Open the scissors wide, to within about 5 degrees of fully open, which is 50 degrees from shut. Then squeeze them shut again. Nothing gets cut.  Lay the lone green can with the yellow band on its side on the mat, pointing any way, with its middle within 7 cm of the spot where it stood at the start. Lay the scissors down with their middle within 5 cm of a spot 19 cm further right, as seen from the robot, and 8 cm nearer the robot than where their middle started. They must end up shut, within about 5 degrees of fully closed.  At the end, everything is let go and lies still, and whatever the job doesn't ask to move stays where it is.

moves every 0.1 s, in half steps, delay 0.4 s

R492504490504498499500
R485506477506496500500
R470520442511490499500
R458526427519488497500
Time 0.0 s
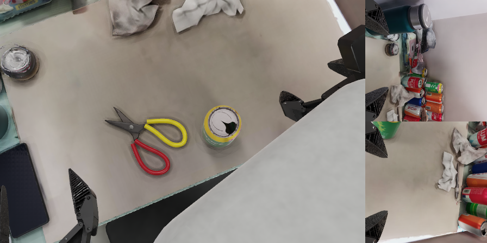C580 R552696305469582548585502552092e607643207 L448664264477528593597498524093e492609130

R449538397517488498500e575406458
R443536396518490503500e567424481
R446530407516494509500
R452522423517498513500
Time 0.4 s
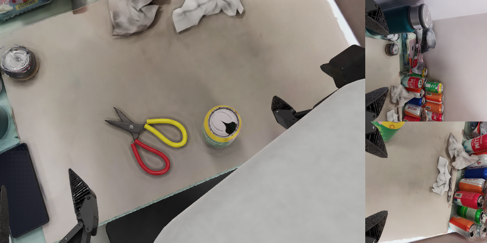C580 R548696302467576556583495555092e612636200 L448664264477528593597498524093e492609130

R460514442522502518500
R465514451523502523500
R470516459522498525500e508524525
R469514469524494527500e504542538
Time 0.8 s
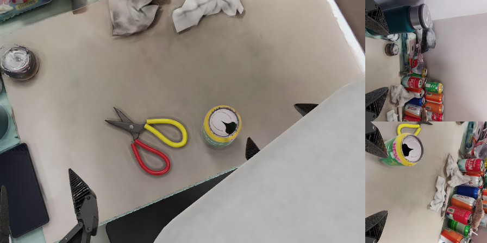C580 R535699285461561569582489556092e622622194 L448664264477528593597498524093e492609130

R474514474522490527500
R479516478519488522500
R487514486513492514500
R491510494508494508500
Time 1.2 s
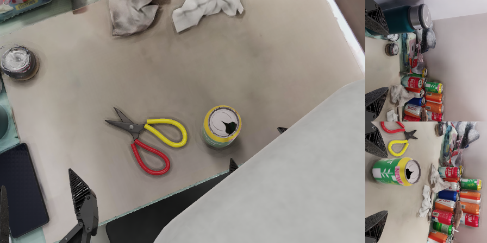C580 R529699278452541578584494554092e622623195 L448664264477528593597498524093e492609130

R494502498503498505500
R498504499
hold
hold
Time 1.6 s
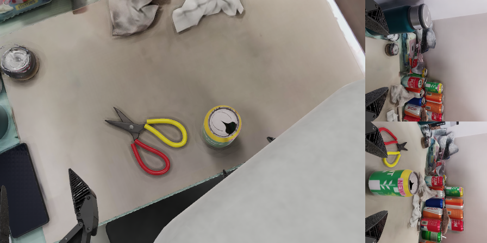C580 R525701274443523578581500559092e621631201 L448664264477528593597498524093e492609130

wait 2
R495502505502498501500
R491506510
R483512524503498503500
R475518533505498503500
R471520540507498504500
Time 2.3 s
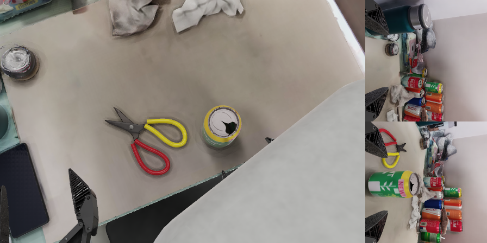C580 R524702274441522578580500560092e619633203 L448664264477528593597498524093e492609130

R469520539507496504500e478540544
R474516535e487532540
R480510530
R487506517500500500489
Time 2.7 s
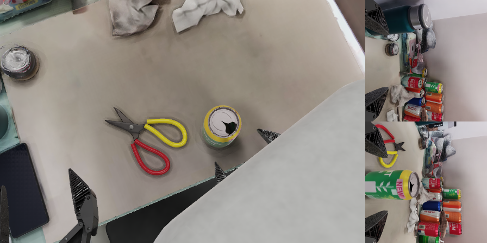C580 R521704279440518578579500561092e617637206 L448664264477528593597498524093e492609130

R493504511500500500489
R497502503500500500460
R498502499500500500460
R500500500500500500467e508502517
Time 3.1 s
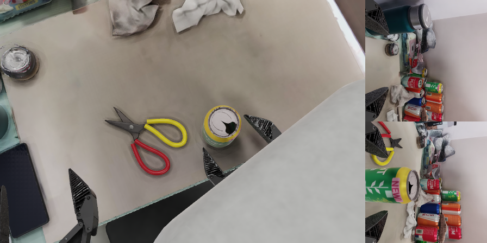C580 R516707286439516578579500562091e613643212 L448664264477528593597498524093e492609130

R500498500500500500481e512502518
R500492500500498500481
R498484499500500500481
R501480498
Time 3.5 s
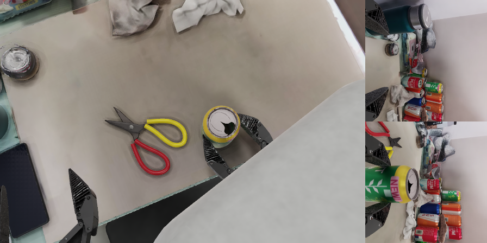C580 R515707286439516578579500562062e613644213 L448664264477528593597498524093e492609130

R502476499
R504486499
R504496501
hold
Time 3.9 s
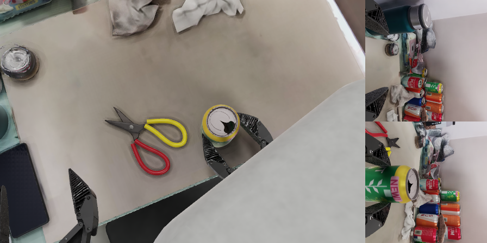C580 R515705287439516577578500562062e615643214 L448664264477528593597498524093e492609130

hold
R506502502497502497490
R508504502495506497490
R506500500484508498490
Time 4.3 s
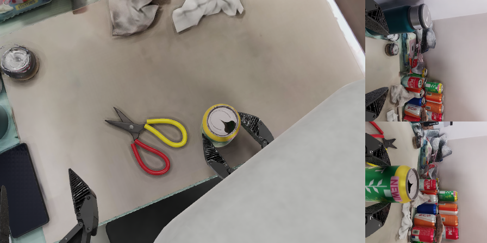C580 R515703286439515578579500562062e616642213 L448664264477528593597498524093e492609130

R502502499474510497490
R500492500471510501490
R502494501467510501490
R501494502464510503490
R501492502464508505490
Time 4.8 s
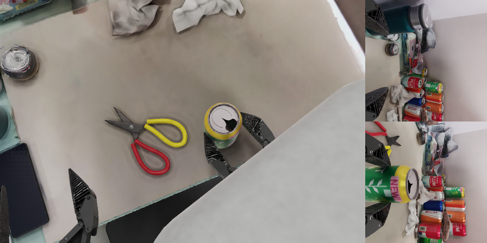C580 R516705287444527578582505557062e618640210 L448664264477528593597498524093e492609130

R503492505461508508490
R504494507456508509490
R504494509456506511490
R507494514456508511490
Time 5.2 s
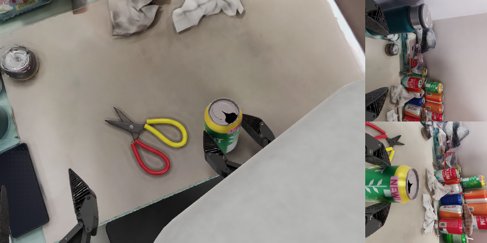C580 R516705286448545573585518549062e620636207 L448664264477528593597498524093e492609130

R507498520456512509490
R505496528456516511490
R504502532456520509490
R505506536459526508490
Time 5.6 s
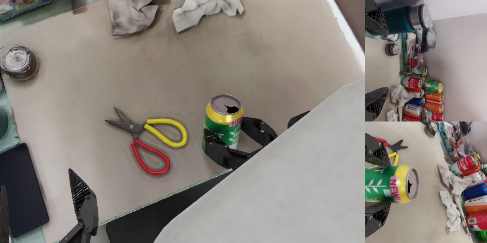C580 R517707285448567553585541532062e620637208 L448664264477528593597498524093e492609130

R498512537459532508490
R499518535459536508490e458536532
R495520534461542508490e463530529
R495526528462544504490
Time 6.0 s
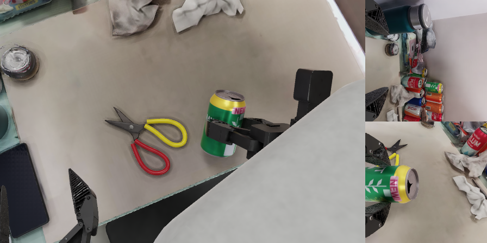C580 R517708289449578535584554503062e613643211 L448664264477528593597498524093e492609130

R486520521467540508490
R488514522475534508490e470514513
R496512515482524504490e501508521
R495506505491512502490
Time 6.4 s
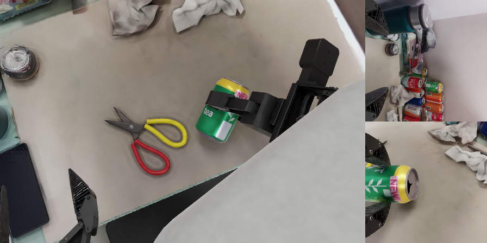C580 R517712294453585526578553467062e605649215 L448664264477528593597498524093e492609130

R496508501
R498514499e527500524
R500512500e539500533
R499510498
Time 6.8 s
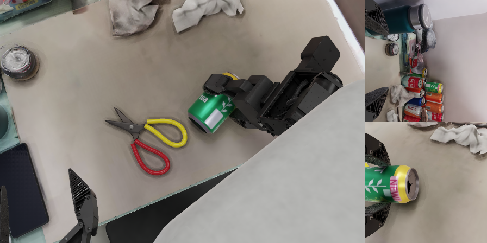C580 R516715298455587522566548442062e598652217 L448664264477528593597498524093e492609130

R499508496
R501506496e510500509
R503506497e510500509
R503506495
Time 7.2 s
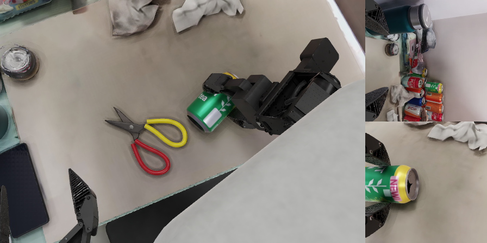C580 R515717298455586522564549441062e602652220 L448664264477528593597498524093e492609130

R503506495
R503506495
R503506495
R503506495
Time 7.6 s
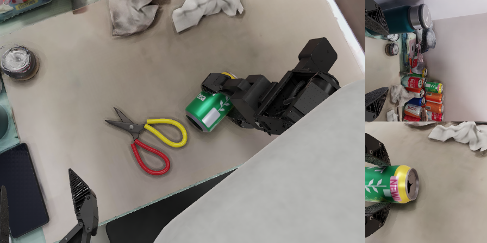C580 R515717298454586522564549441062e603652222 L448664264477528593597498524093e492609130

R503506497
R503506497
R503506497498500499517e525498523
R503504495498500499517e532496529
R503490495501496498528
R499470498500498500520
R504448499500500500513
R508432500502500501506e523492506
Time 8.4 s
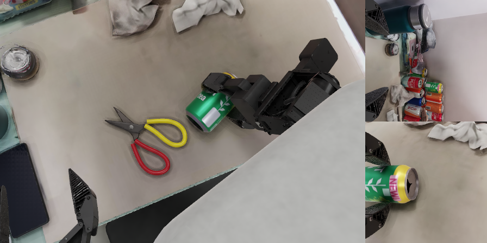C580 R516717298455587521564548440067e605651223 L448664264477528593597498524093e492609130

R506442500e525492509
R503458497
R501480496
R500492500
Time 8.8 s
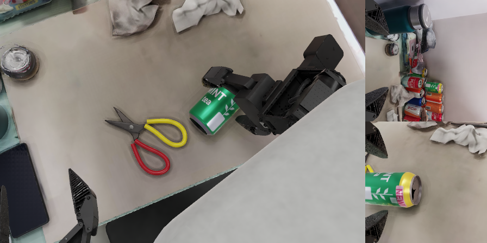C580 R517709297456587521565547440092e609650225 L448664264477528593597498524093e492609130

hold
hold
R495494497503496497500
R491492495508492494500
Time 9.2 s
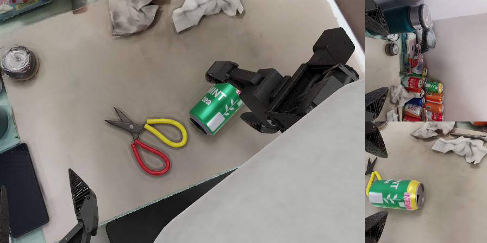C580 R517704297455587521565548441092e611650226 L448664264477528593597498524093e492609130

R474482489518478486493
R465476484527468478493
R447470480531458475476
R444470477535452470479
R443476481534450472467
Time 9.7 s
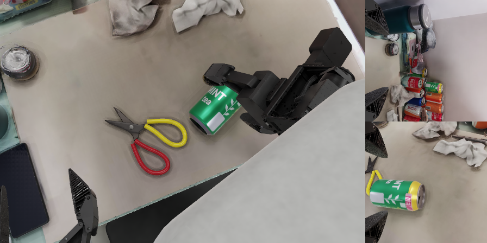C580 R516703296460589524573546449092e610651228 L448664264477528593597498524093e492609130

R446484484531450477477
R452498487528450481467
R456508486526450480477
R459524483524446481467
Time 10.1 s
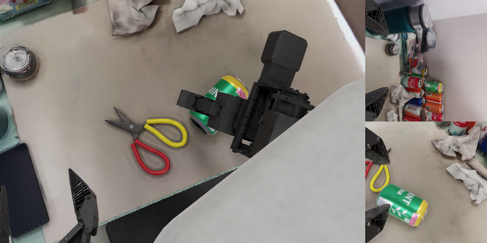C580 R508698292469589532591538482068e606653236 L448664264477528593597498524093e492609130

R458534478521442483477
R462544473521440485478e480500544
R461548469520438487488e475500539
R469546469514448487494
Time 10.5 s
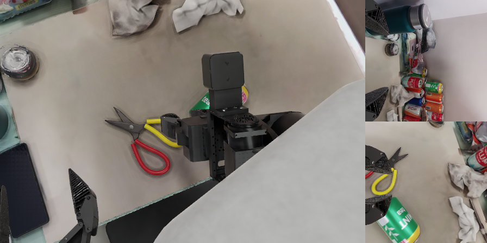C580 R498699287469587538594523524032e601655248 L448664264477528593597498524093e492609130

R471536476513458491500
R479522484510472494500
R489514489505482495500
R491506495502490499500
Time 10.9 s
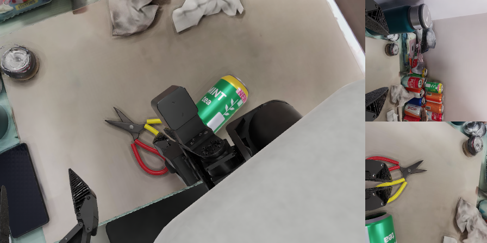C580 R491709281462586534576508564005e597655257 L448664264477528593597498524093e492609130

R496500501
hold
hold
hold
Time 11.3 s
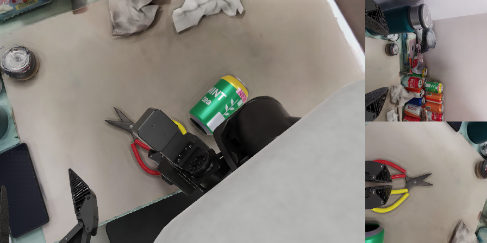C580 R487714277460586532563501578002e594654262 L448664264477528593597498524093e492609130

R497512505
R493526511502502501500
R495528511
R493524502
R493518502
R498514501
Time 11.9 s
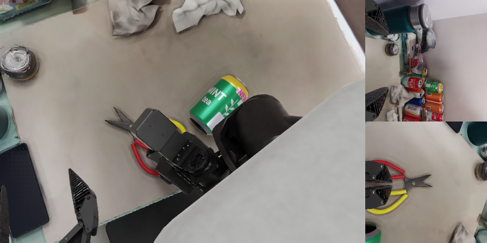C580 R487716279460586533563500578002e594654263 L448664264477528593597498524093e492609130

R493506496500500500515
R489502493500500500515
R488502491500500500528
R489504493500500500522
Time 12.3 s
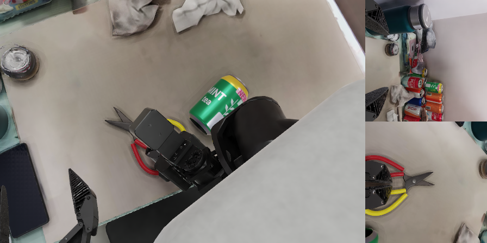C580 R486720279460586533563500578002e593655263 L448664264477528593597498524093e492609130

R495504495500500500514
R499502498500500500505
hold
hold
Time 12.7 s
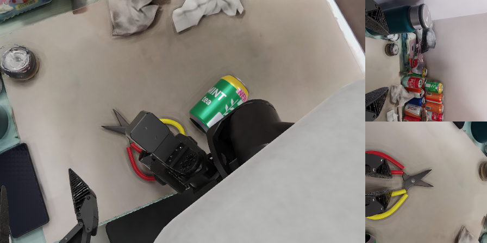C580 R484721278460586532563500578029e591655262 L448664264477528593597498524093e492609130

R501494498
R501488498499502498500
R501482498
R499480496
R503490495499502502521
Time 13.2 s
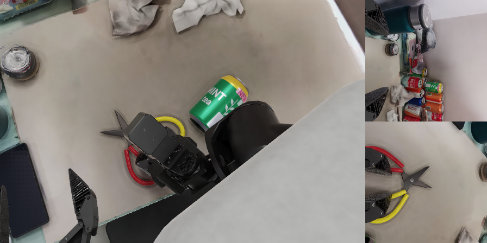C580 R484721278460586532563500578032e591655262 L448664264477528593597498524093e492609130

R505498497499502502521
R506508500500502500533
R502512501500502500524
R500520500500502500526
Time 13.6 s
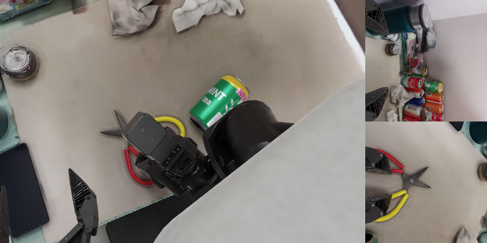C580 R484717277460586533564500577039e591655262 L448664264477528593597498524093e492609130

R500522500500502500517
R501520498499502498510
R499516498
R499506498500502500488
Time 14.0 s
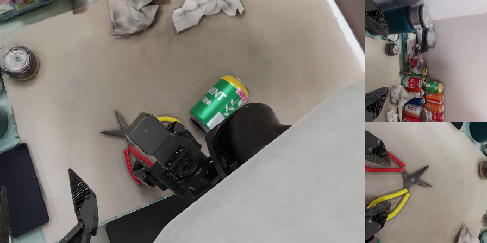C580 R485719278461586533565500576070e591655261 L448664264477528593597498524093e492609130

R501498496499502502487
R502494492500500500472
R505494495500500500478
R504494493500502500467
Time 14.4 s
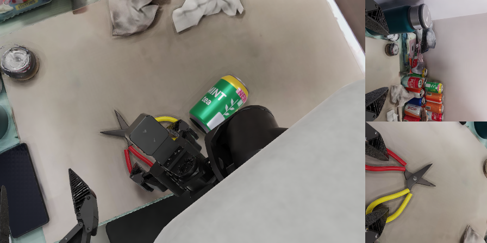C580 R485723278462586534566500575081e591655260 L448664264477528593597498524093e492609130

R506496493500502500476
R503496495500500500467e506498508
R503496497500500500476e506496510
R502498499500502500469
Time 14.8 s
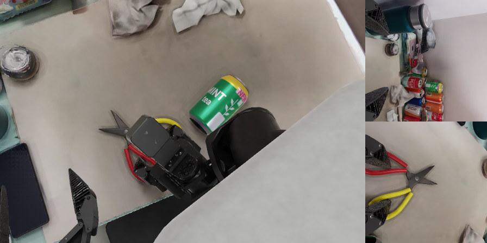C580 R485722277462586534566500575050e591655260 L448664264477528593597498524093e492609130

R502500499500502500478
R503500497500502500489
R502500499500504500489
R502490501500506500489
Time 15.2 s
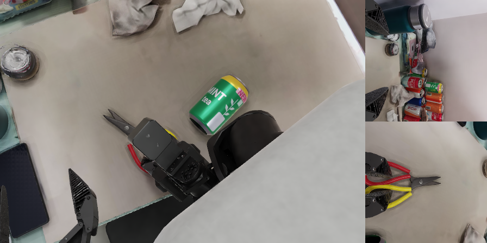C580 R486721276462586534567500574012e592655260 L448664264477528593597498524093e492609130

R501482502
R498472506499504502490
R498468508499506502490
R498478506
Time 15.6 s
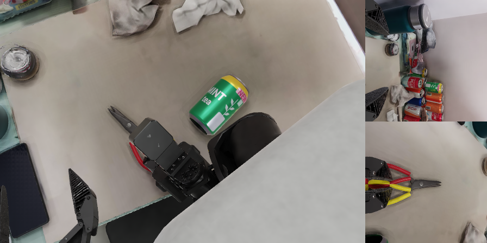C580 R486721276463586535568500573012e592655260 L448664264477528593597498524093e492609130

R496490501
hold
hold
R498492506502502501490
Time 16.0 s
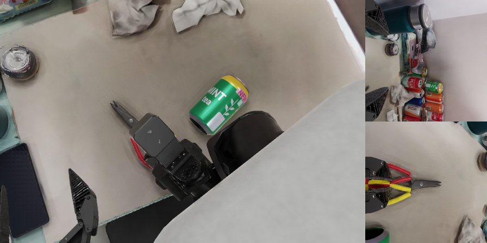C580 R487716277464586536570500571012e592656259 L448664264477528593597498524093e492609130

R499484512504502499490
R499468527513506499490
R497456541518508501490
R498442553522510502490
R501432565527512499490
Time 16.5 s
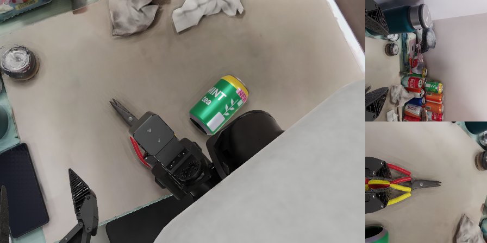C580 R487715278465586538571498570012e592656259 L448664264477528593597498524093e492609130

R501428573529512499490e480506489
R502428577529514501490e480506482
R518450571518518501490
R526468565512518501490
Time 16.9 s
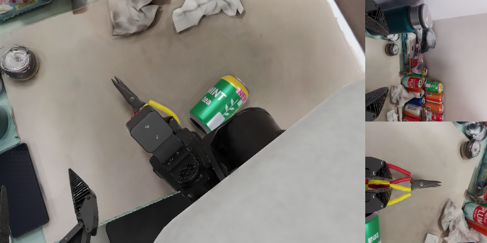C580 R488705289470579554576486564012e590656259 L448664264477528593597498524093e492609130

R547490556499522502490
R564506546489528503490e518506457
R596518530480536507490e536506429
R616522514472542513490
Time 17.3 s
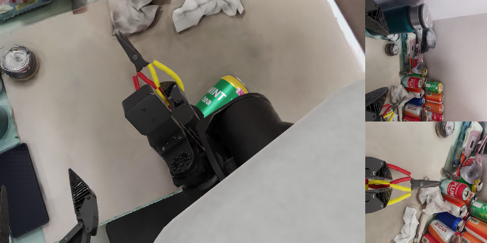C580 R490695301475570567581478554012e588657257 L448664264477528593597498524093e492609130

R639518506469546515490
R651512501471548517490
R643512484477544515490e568474400
R634514470480540511490e559466389
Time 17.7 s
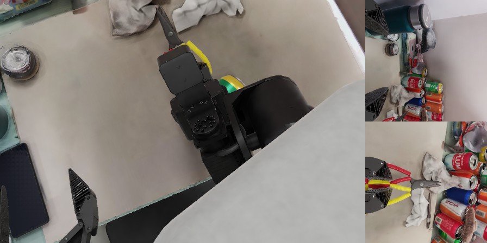C580 R505696309486576563592486537012e593657250 L448664264477528593597498524093e492609130

R600526444485528508490
R573534437493514504490
R532546419498498499490
R509550420503490495490
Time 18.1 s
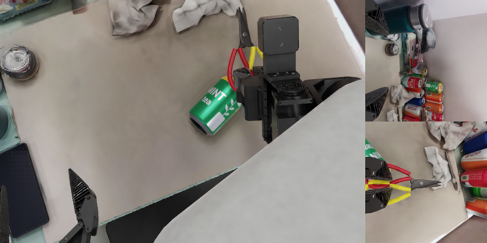C580 R536699306495587548600504503012e609651232 L448664264477528593597498524093e492609130

R485550415501482496490
R479550422502480494490e507478465
R478542436503484495490e499486473
R478534444501488498490
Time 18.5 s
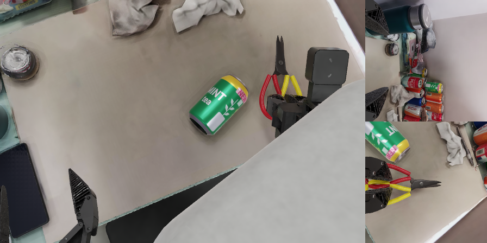C580 R545706295496587549600505499012e617644218 L448664264477528593597498524093e492609130

R485522465501490498490
R491514479501494498490
R496516493
R499520498
